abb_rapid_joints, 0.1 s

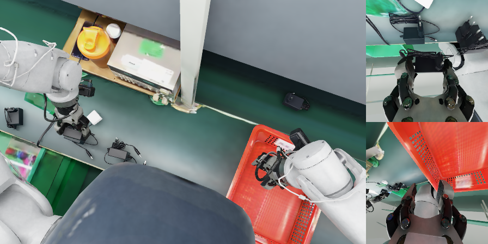R joints 57 -29 -61 -128 91 57 16, 277 -216 196, -6 22 -97, -52 -84 -16, 53. L joints 136 58 -87 -108 -64 2 -48, 197 351 117, -50 -9 -86, 6 -100 6, 65. Camera 192 -13 1002, 17 6 -98, 34 -94 0
T_ROB_R: MoveAbsJ [57.1,-29.4,-60.7,-127.8,90.8,56.7,15.8], vmax, fine, tool0;
T_ROB_R: g_MoveTo 52.9;
T_ROB_L: MoveAbsJ [135.6,58.2,-86.9,-108.3,-63.6,1.6,-48.2], vmax, fine, tool0;
T_ROB_L: g_MoveTo 65.1;

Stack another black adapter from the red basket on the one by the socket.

T_ROB_R: MoveAbsJ [67.4,-34.3,-75.0,-124.7,96.5,57.4,9.2], vmax, fine, tool0;
T_ROB_R: g_MoveTo 52.0;
T_ROB_L: MoveAbsJ [140.1,59.6,-86.1,-106.4,-59.5,1.8,-45.3], vmax, fine, tool0;
T_ROB_L: g_MoveTo 23.7;
